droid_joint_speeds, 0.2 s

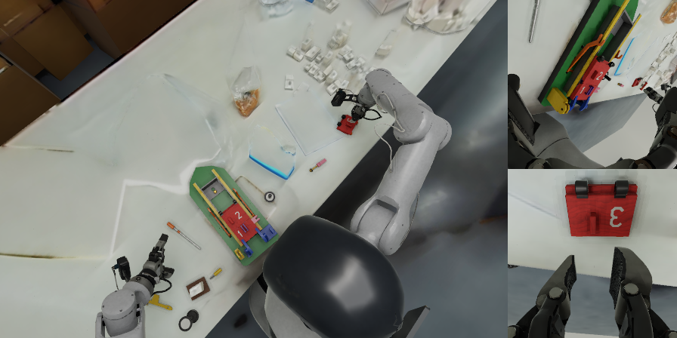R joints 66 -30 -117 -65 23 -40 41, 268 -686 98, -2 -1 -100, 19 -98 0, 35. L joints -66 -29 74 -108 -89 18 -33, 429 233 237, 29 -59 -75, 47 -59 66, 119. Camera 209 44 1186, 20 -22 -95, -74 -68 0

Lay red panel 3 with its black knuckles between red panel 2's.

[-0.28, 0.12, 0.22, 0.09, -0.09, 0.06, -0.09, 0.72, 0.00, 0.00, 0.00, 0.00, 0.00, 0.00, 0.00, 0.00]
